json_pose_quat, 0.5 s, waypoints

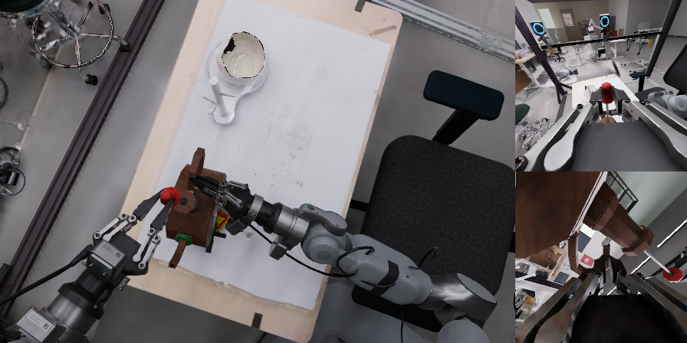R 551 -226 268, 96 22 16, -26 55 80, 11. L 534 -174 437, 9 -93 -35, -100 -9 -1, 18. Camera 399 -233 1037, 8 -11 -99, -78 -62 1
{"right": {"position": [0.551, -0.226, 0.268], "rotation": [0.637, 0.227, 0.606, 0.418], "gripper": 0.011}, "left": {"position": [0.534, -0.174, 0.437], "rotation": [0.382, 0.604, -0.556, 0.424], "gripper": 0.018}}

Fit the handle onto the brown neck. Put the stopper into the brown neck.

{"right": {"rotation": [0.637, 0.227, 0.607, 0.418], "gripper": 0.000}, "left": {"position": [0.534, -0.173, 0.415], "rotation": [0.382, 0.606, -0.555, 0.423], "gripper": 0.000}}
